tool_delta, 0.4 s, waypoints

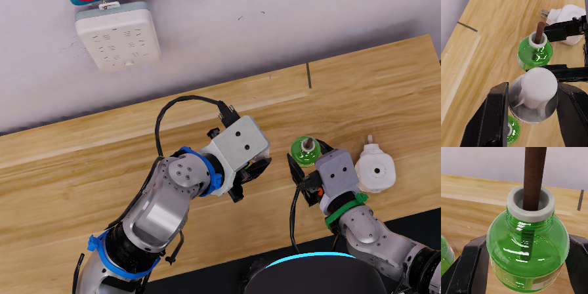R 132 979 233, -44 37 82, 88 2 47, 46. L 54 872 208, 65 65 40, 54 -3 -84, 28. Camera 1067, 0 97 24, 100 0 0

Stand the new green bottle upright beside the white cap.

R460509514488496503484 L500499499501499500482
